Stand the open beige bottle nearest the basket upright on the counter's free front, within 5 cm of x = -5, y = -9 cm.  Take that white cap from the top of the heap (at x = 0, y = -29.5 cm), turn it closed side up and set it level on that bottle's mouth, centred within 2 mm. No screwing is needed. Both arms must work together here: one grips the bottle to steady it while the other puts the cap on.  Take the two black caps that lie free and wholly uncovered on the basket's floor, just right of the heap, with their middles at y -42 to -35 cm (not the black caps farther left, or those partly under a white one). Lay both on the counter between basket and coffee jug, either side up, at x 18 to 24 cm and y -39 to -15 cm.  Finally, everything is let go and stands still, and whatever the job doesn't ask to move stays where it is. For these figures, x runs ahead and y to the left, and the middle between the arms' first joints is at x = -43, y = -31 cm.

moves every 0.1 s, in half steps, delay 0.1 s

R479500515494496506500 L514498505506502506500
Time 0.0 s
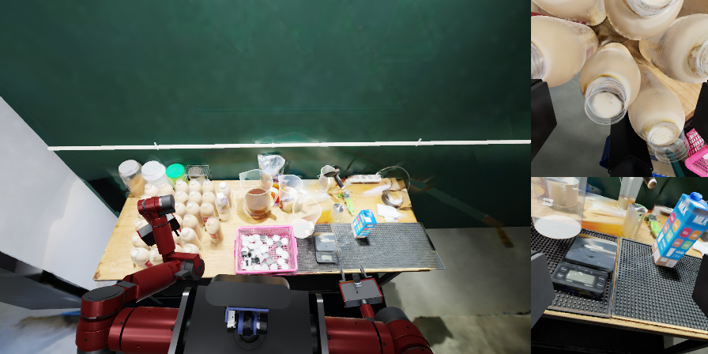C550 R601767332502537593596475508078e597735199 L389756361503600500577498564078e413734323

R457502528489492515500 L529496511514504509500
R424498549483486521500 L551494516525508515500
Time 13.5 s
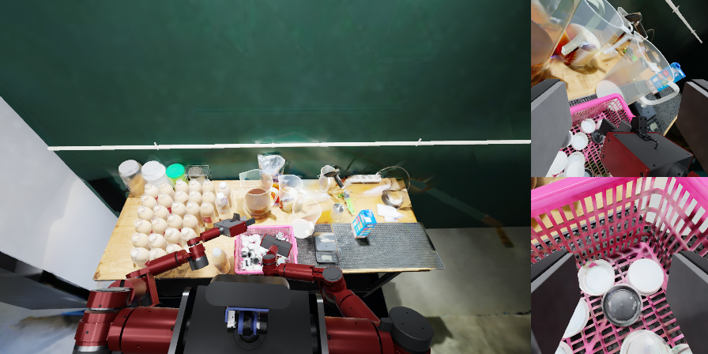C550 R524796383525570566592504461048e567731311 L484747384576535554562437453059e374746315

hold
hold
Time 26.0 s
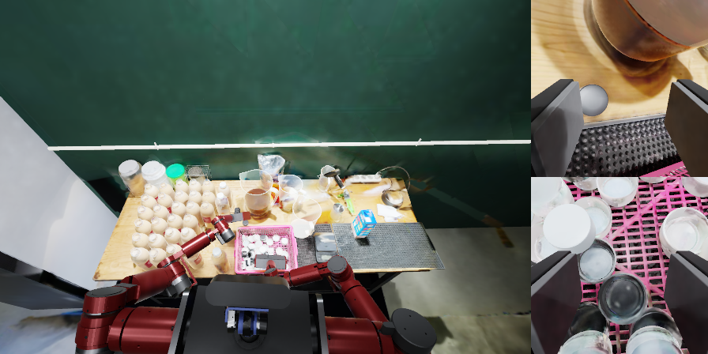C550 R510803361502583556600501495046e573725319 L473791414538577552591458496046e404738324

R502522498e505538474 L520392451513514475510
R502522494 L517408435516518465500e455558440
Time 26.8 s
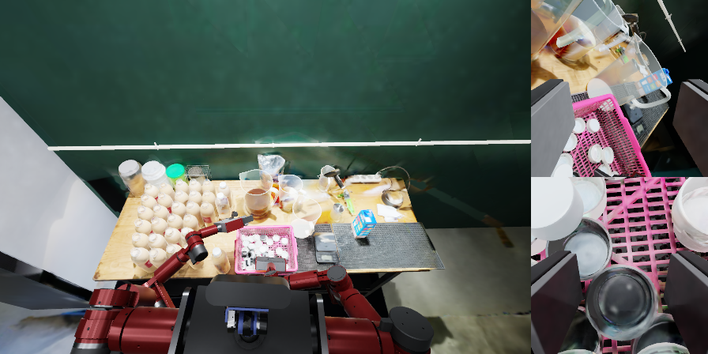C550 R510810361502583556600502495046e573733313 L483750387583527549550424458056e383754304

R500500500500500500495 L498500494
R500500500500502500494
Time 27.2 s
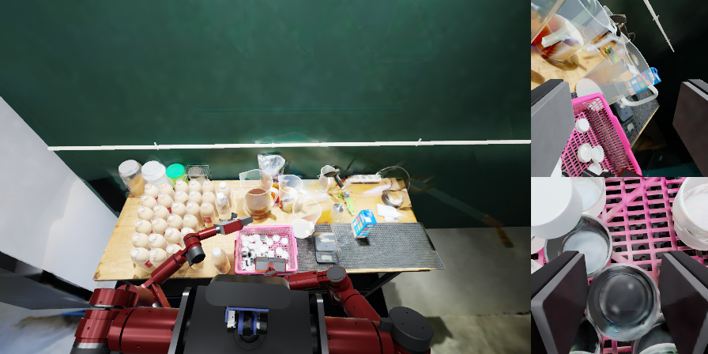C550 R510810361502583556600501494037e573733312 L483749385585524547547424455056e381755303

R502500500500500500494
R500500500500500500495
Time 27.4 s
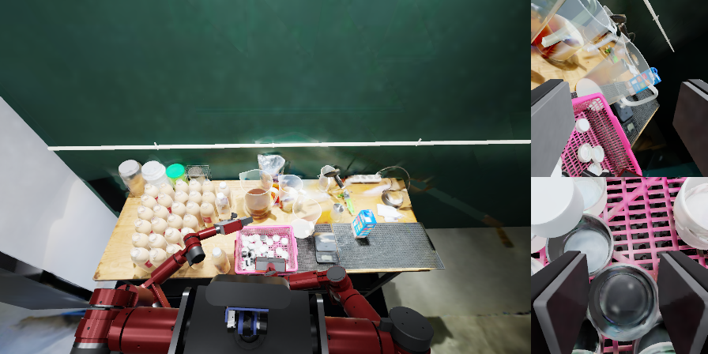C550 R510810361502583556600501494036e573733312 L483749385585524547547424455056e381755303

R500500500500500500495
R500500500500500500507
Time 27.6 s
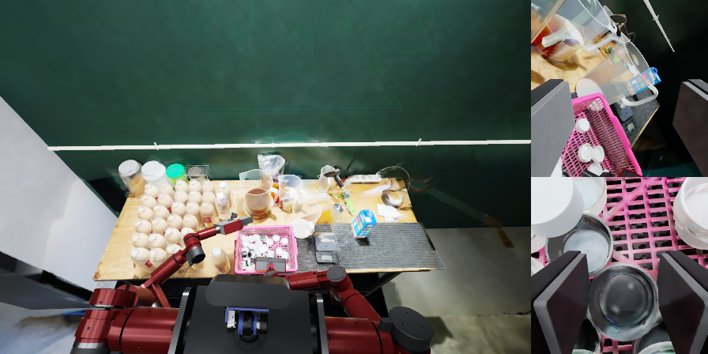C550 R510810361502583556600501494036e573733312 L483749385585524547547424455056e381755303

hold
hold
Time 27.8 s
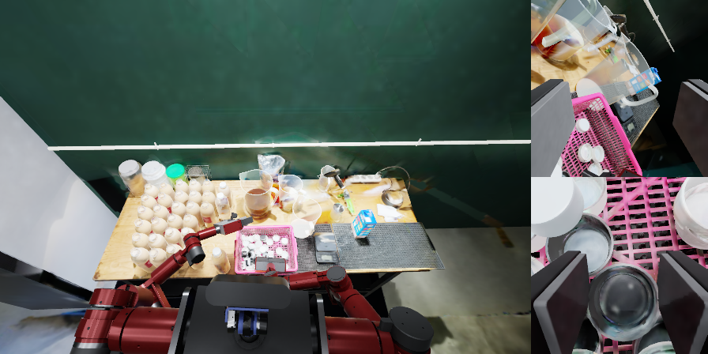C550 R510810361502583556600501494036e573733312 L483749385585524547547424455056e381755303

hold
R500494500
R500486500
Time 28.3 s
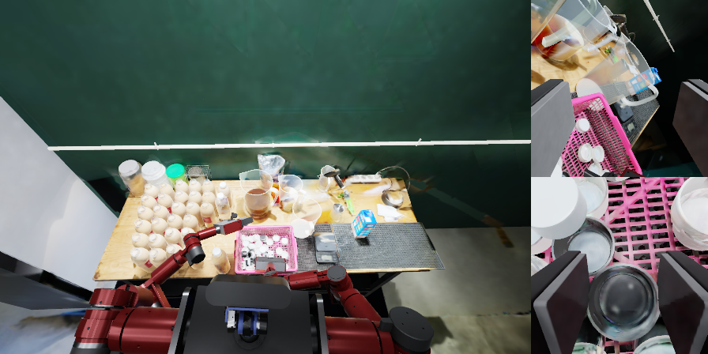C550 R510808360502583556600501495036e573732313 L483749385585524547547424455056e381755303

R496434510503494512500e544504510
R495422518505486524500e572512509
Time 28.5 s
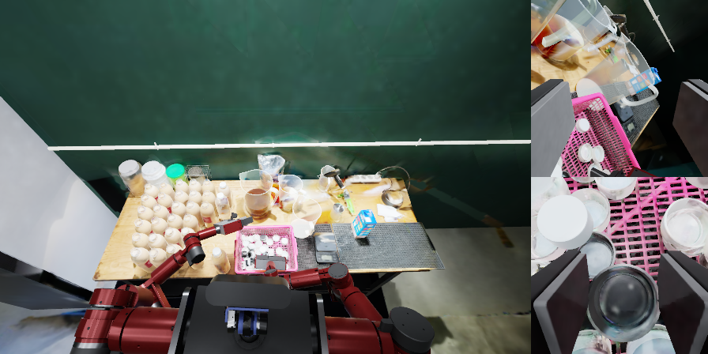C550 R509802361500582557600503496036e576731315 L483749385585524547547424455056e381755303

R495426532508472546500
R490426548515458563500
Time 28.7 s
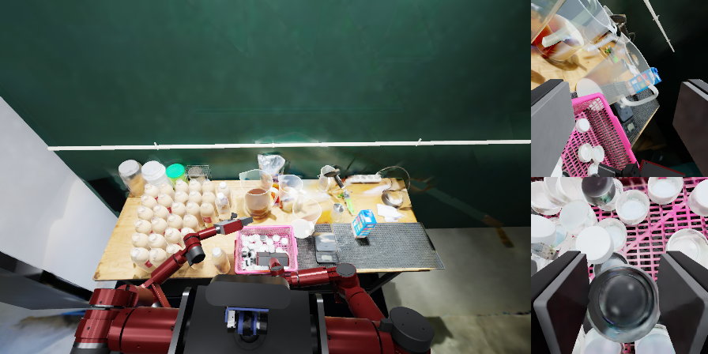C550 R507793363484580558599516505036e586733315 L483749385585524547547424455056e381755303

R505428556515458567500
R509432556511460568500e632516452
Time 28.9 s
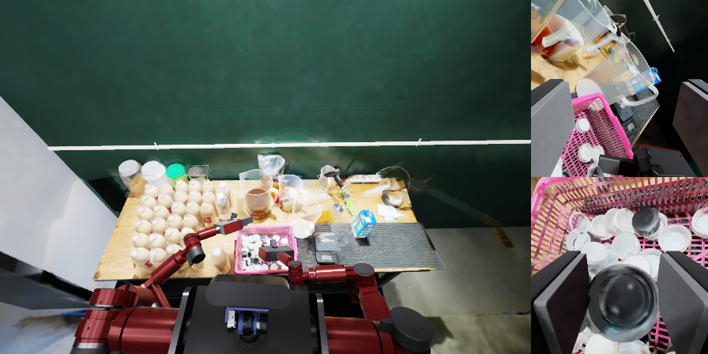C550 R504784368454568556588540524036e602733315 L483749385585524547547424455056e381755303

R506440552503470566500e580514458
R504450548491478566500
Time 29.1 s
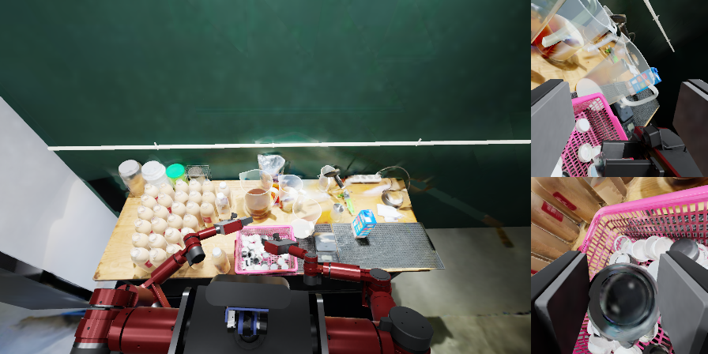C550 R503776373429551549570561538036e614734311 L483749385585524547547424455056e381755303

R498456540475486561500
R496464536462494556500
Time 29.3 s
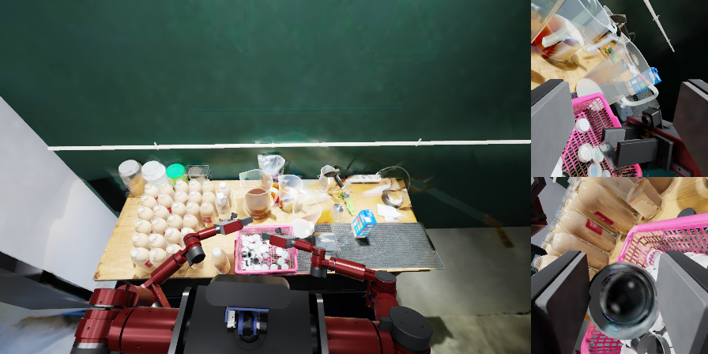C550 R502771377415533540548579538036e617734310 L483749385585524547547424455056e381755303

R487466527446498554500
R483476521432502549500
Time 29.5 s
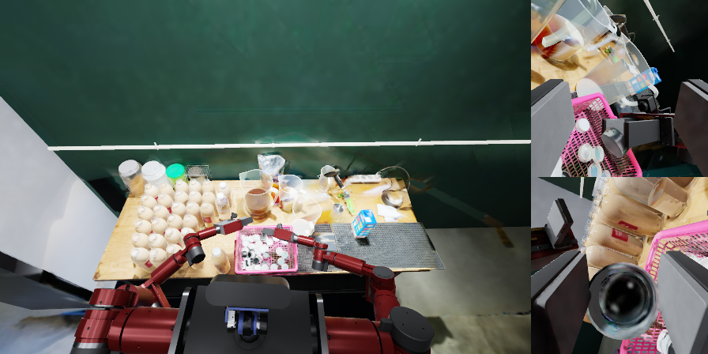C550 R501766380408520533528593523036e615731313 L483749385585524547547424455056e381755303

R481480515424506545500
R478484511416510546500
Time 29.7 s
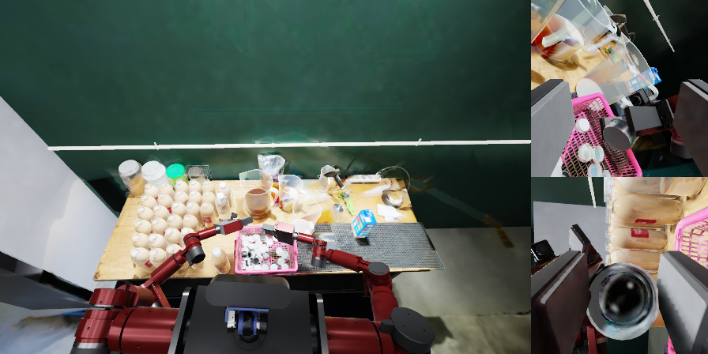C550 R500764382405511531510599495036e611730316 L483749385585524547547424455056e381755303

R476486509412510546500
R476486507410508546500
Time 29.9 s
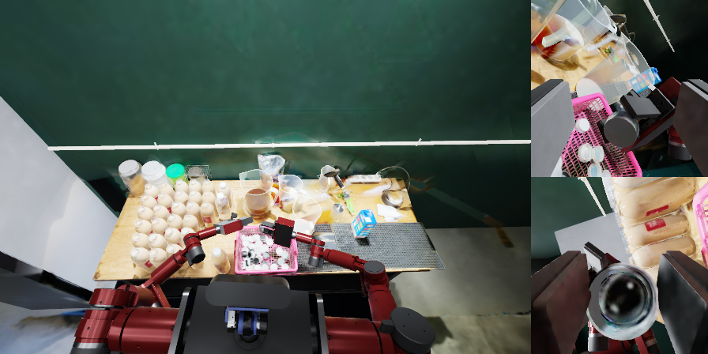C550 R498762383405504532492592463036e608730317 L483749385585524547547424455056e381755303

R478486507412508546500
R478484509412510546500e477524485
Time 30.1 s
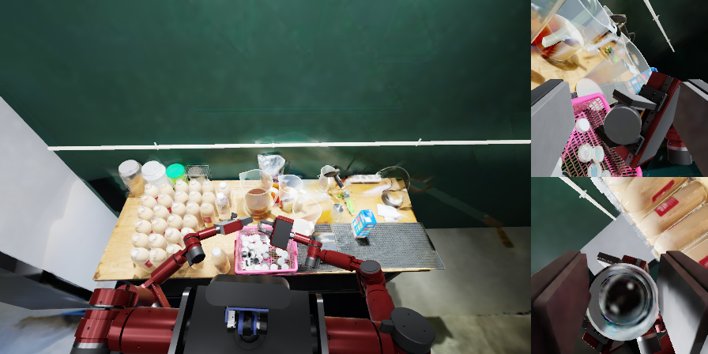C550 R495761384406499535475571434036e605730317 L483749385585524547547424455056e381755303

R482488505432508535500e485524483
R486492503451506526500
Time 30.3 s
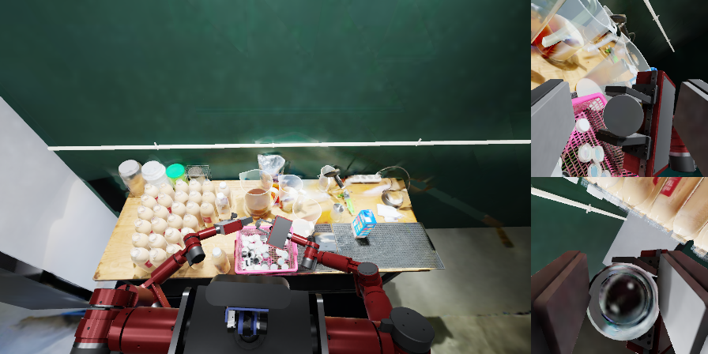C550 R493759385408496539463543418036e603732316 L483749385585524547547424455056e381755303

R492496502475502513500
hold
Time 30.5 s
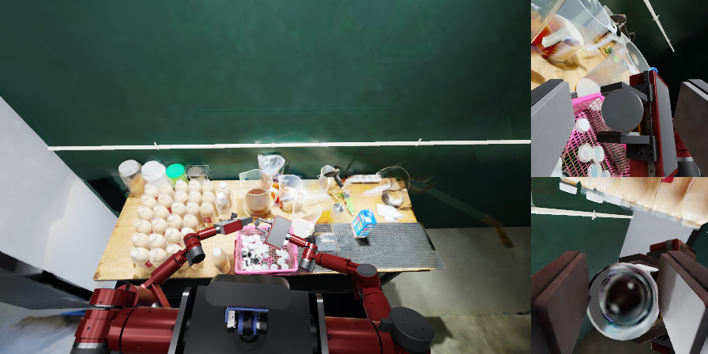C550 R492759386409495541459527413036e602733315 L483749385585524547547424455056e381755303

hold
hold
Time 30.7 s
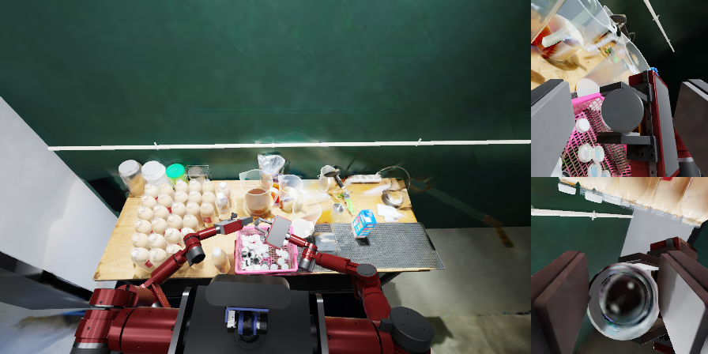C550 R492758386409495541459526413036e602733315 L483749385585524547547424455056e381755303

hold
L508504502500500500495
L516508501500500500495
L528514501
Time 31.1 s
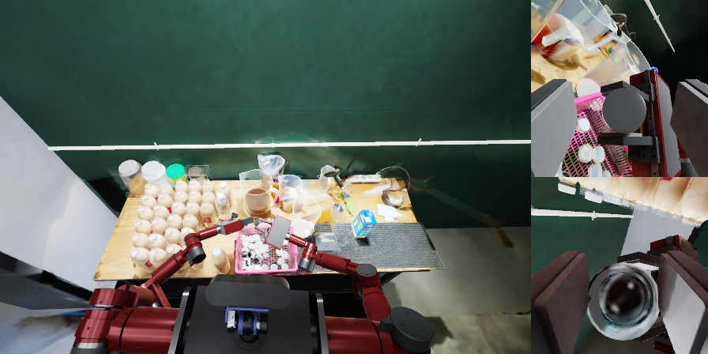C550 R492758386409495541459526413036e602733315 L484749386585524547547424455052e382755303

L536520500
L532516501
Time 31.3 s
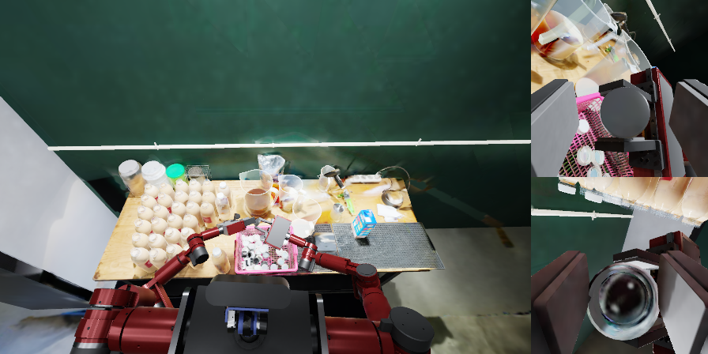C550 R492758386409494541459526413036e602733315 L487751386585524547547424455051e385755303

L526512501
L518508501
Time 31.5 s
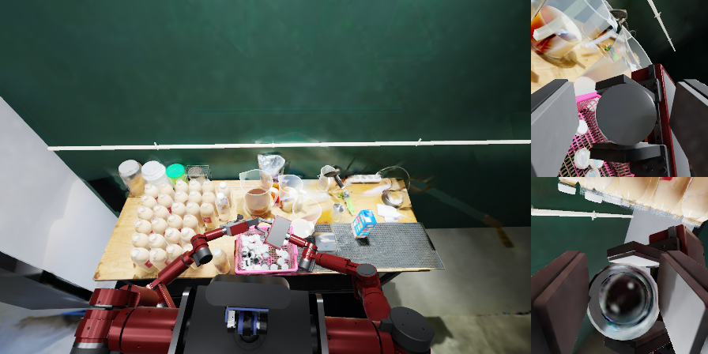C550 R492758386409494541459526413036e602733315 L490753386585524547547424455051e387756303

L512504501
L506502502500500498495
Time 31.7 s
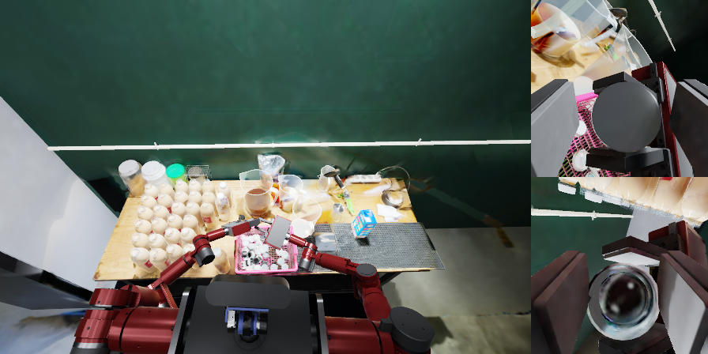C550 R492758386409494541459526413036e602733315 L492754386585524547547424455051e389756303

L502500500500500498495
L500500500500500500492
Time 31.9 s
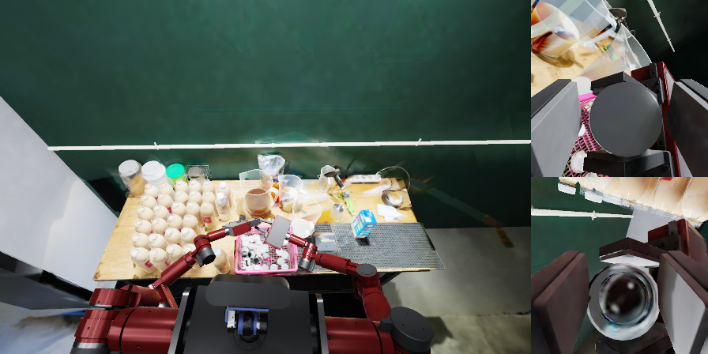C550 R492758386409494541459526413036e602733315 L492754386585524547546423455047e389756303

L500500500500500500492
L500498500500500500492
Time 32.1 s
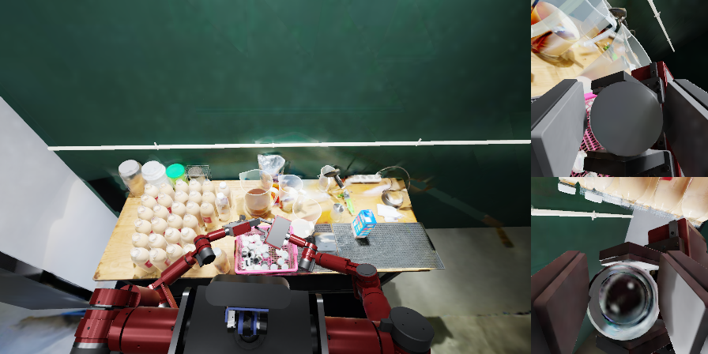C550 R492758386409494541459526413036e602733315 L492754386585524547546423455041e389756303

L500500500500500500492
L500500500500500500492
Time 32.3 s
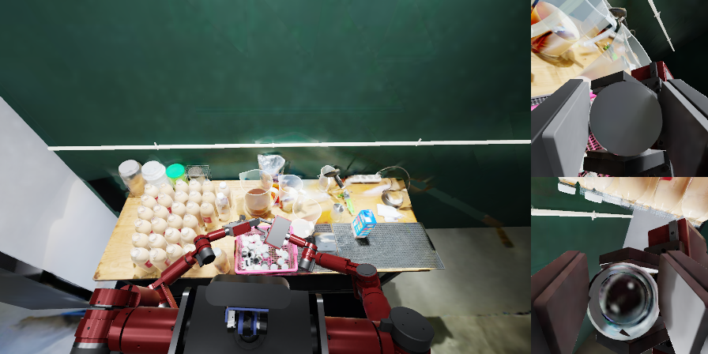C550 R492758386409494541459526413036e602733315 L492754386585524547546423455036e389756303

L500500500500500500492
L500498500500498500495
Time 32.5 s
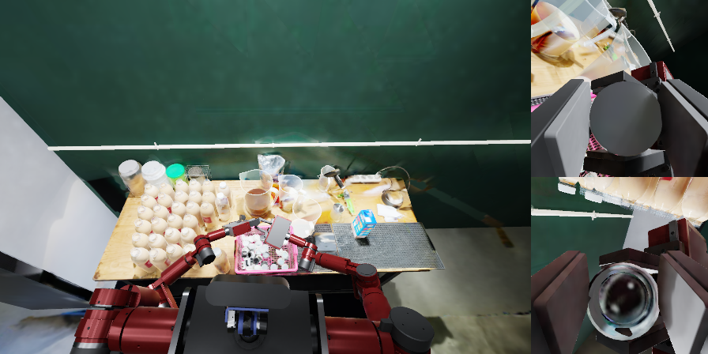C550 R492758386409494541459526413036e602733315 L492754386585524547546423455035e389756303

L500498500500500500506
hold
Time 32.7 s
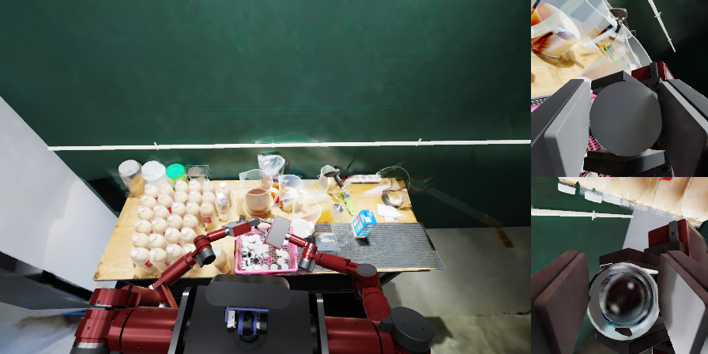C550 R492758386409494541459526413036e602733315 L492754386585524548547424455035e389756303

hold
hold
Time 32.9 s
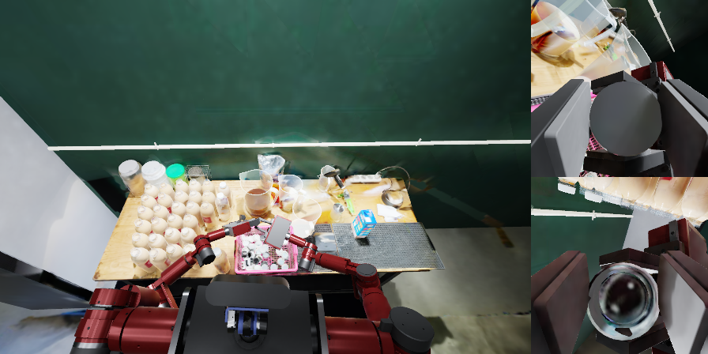C550 R492758386409494541459526413036e602733315 L492754386585524547546423456035e389756303

hold
R500500500500500500515
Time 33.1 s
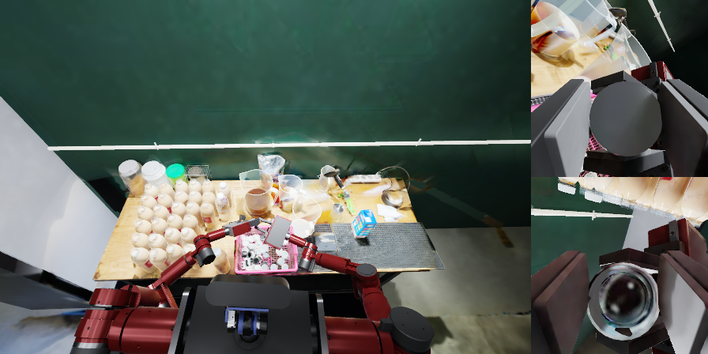C550 R492758386409494541459526413036e602733315 L492754386585524547546423456035e389756303

R500500500500500500515
R500500500500500500505
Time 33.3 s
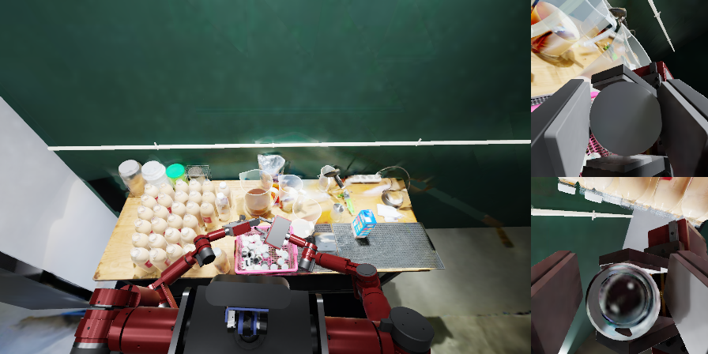C550 R492758386409494541459526413048e602733315 L492754386585524547546423456035e389756303

hold
hold
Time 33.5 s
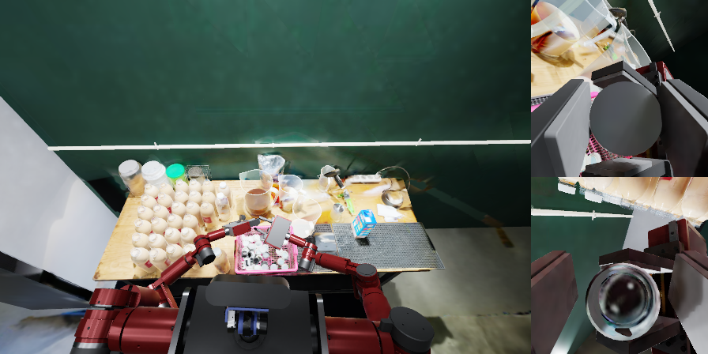C550 R492758386409494541459526413051e602733315 L492754386585524547546423456035e389756303

hold
R516500493 L487520519498496510500
R529502487 L474538535495492522500
R553504478 L457558560492488536500
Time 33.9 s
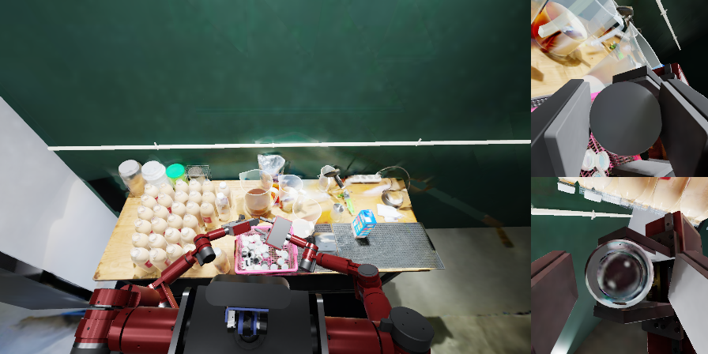C550 R494758384409494541459526412051e604733314 L490757388582530549552426457035e390755304

R569504467 L441576579490486548500
R586504452 L438576585490484550500
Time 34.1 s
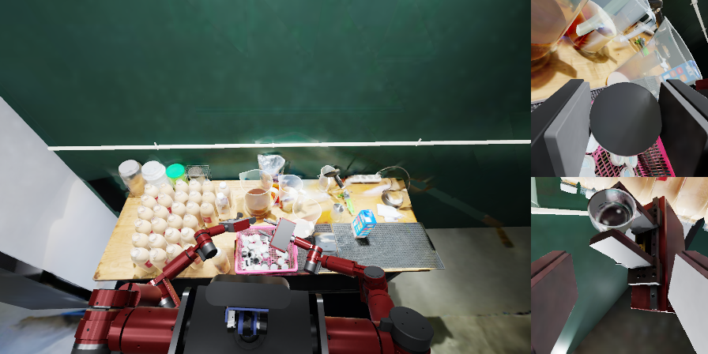C550 R499758381409494541459526412051e611734312 L485766395574544551565434463035e391752308

R593502440 L440572583490484548500
R601502435 L443576579490486546500
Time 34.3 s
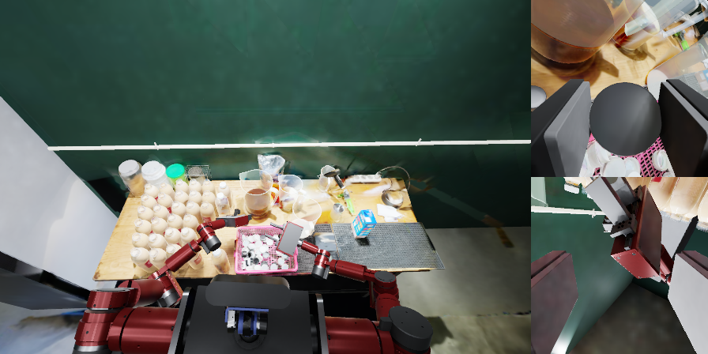C550 R508758375409494541459526412051e621734307 L477775404560560553579447470035e394748315

R601502433e593498424 L447576574492488542500
R582502448e569496435 L458580556493492530500
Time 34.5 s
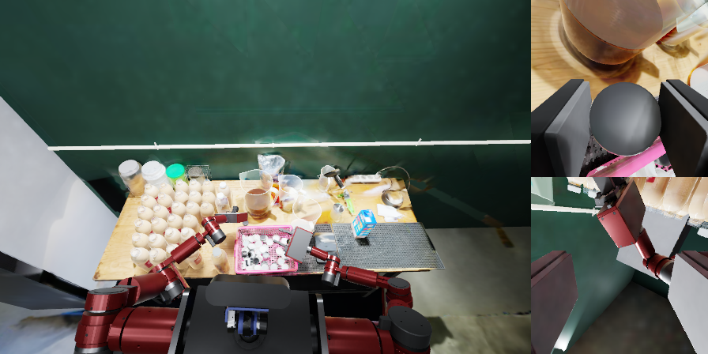C550 R518758368409494540459526412051e631734301 L471784412546571553589460476035e397742321

R560504463 L468582539495494520500e541470520
R529502481 L475588523498496510500e534484506
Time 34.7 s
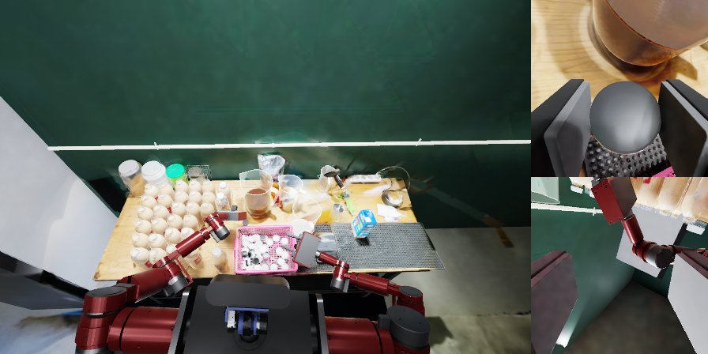C550 R526758363409494541459526412051e637734295 L467793418537576553593469479035e401738324

R510502496 L485590513
L484572507
